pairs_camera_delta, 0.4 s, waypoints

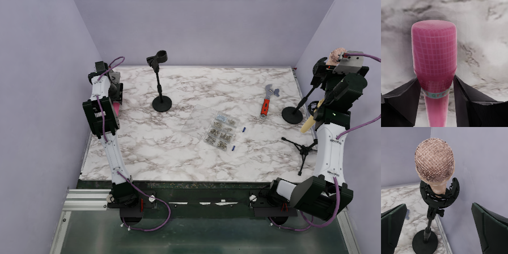R 524 -201 755, 37 -82 43, 91 22 -36, 86. L -401 -135 1133, -3 17 98, 100 -1 3, 42. Camera 936, 1 -51 -86

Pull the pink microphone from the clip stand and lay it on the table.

R: position x=-1 y=-8 z=-19 rotation rx=+3.3 ry=+0.9 rz=-0.6 grip=+1 | L: position x=-4 y=+7 z=+2 rotation rx=-0.6 ry=-0.3 rz=+0.0 grip=-42
